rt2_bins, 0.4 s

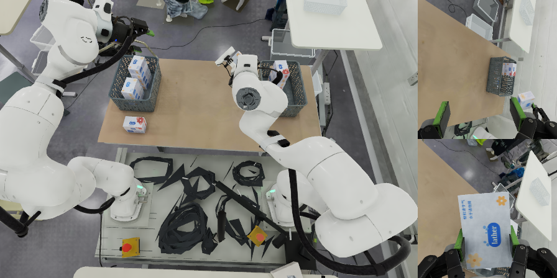R 432 -141 365, 84 -5 -54, 37 -67 64, 55. L 477 246 439, 44 -58 -69, 19 -68 70, 81. Camera -221 -24 1069, 42 2 -91, 4 -100 0

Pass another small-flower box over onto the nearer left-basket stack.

0 113 198 189 88 85 167 208 98 103 169 94 109 157 1
